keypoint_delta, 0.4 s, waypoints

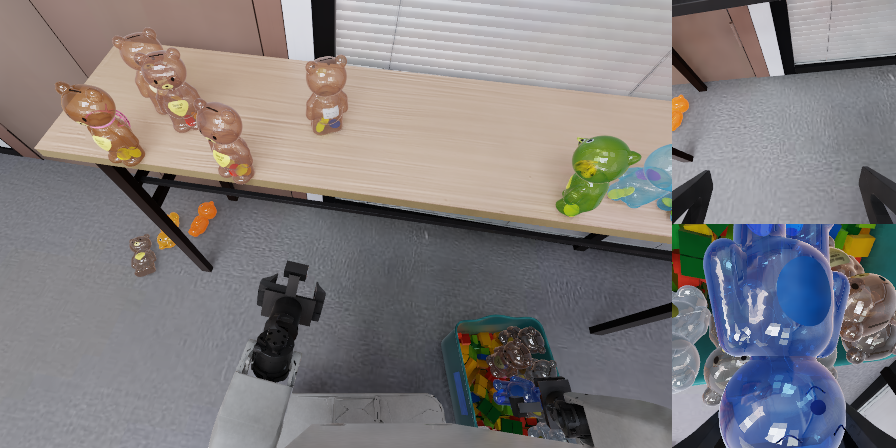R 556 967 17, 31 93 20, -11 -18 98, 62. L -87 716 238, 8 60 79, 97 13 -19, 89. Base. Camera 1321, 0 88 48, 100 0 0

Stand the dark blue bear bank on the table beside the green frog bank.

R464375515519490537488493508 L500500500496499501504500499 B500500500
